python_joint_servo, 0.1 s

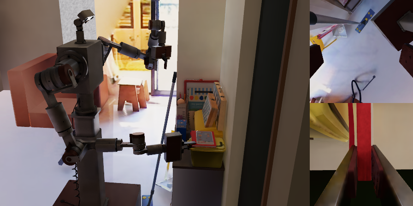R joints 108 -91 -90 -77 -104 -22 13, 659 -225 170, 93 37 0, 0 0 100, 12. L joints -152 -62 125 -115 -84 136 -30, 423 412 432, -5 -1 -100, -68 -73 4, 84. Camera 617 -1711 945, -10 93 -34, 99 11 0
right.servo_j([1.879, -1.595, -1.563, -1.345, -1.808, -0.385, 0.229])
right.gripper.move(0.012)
left.servo_j([-2.657, -1.083, 2.189, -2.008, -1.460, 2.368, -0.524])
left.gripper.move(0.084)

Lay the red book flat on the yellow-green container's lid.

right.servo_j([1.893, -1.592, -1.573, -1.313, -1.763, -0.372, 0.189])
right.gripper.move(0.000)
